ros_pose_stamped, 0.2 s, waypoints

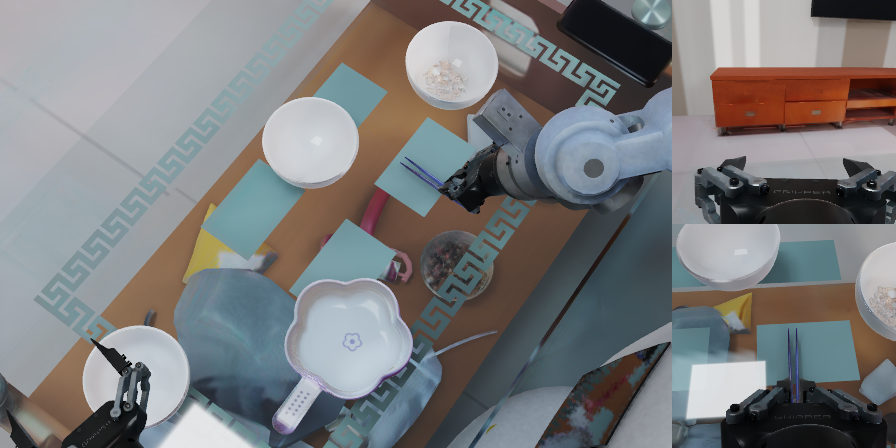R 360 -286 15, 45 -2 -89, -5 -100 0, 11. L 538 194 170, 95 -17 -27, -18 -98 2, 103. Camera 164 211 1128, 23 -31 -92, -80 -60 0
right_pose: {position: {x: 0.3605, y: -0.2857, z: 0.0148}, orientation: {x: 0.972, y: -0.023, z: 0.234, w: 0.005}}
right_gripper: {position: 0.0111}
left_pose: {position: {x: 0.5379, y: 0.1937, z: 0.1697}, orientation: {x: 0.793, y: -0.065, z: 0.602, w: 0.060}}
left_gripper: {position: 0.1034}

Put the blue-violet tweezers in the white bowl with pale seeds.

right_pose: {position: {x: 0.3616, y: -0.2845, z: 0.0146}, orientation: {x: 0.972, y: -0.023, z: 0.234, w: 0.005}}
right_gripper: {position: 0.0000}
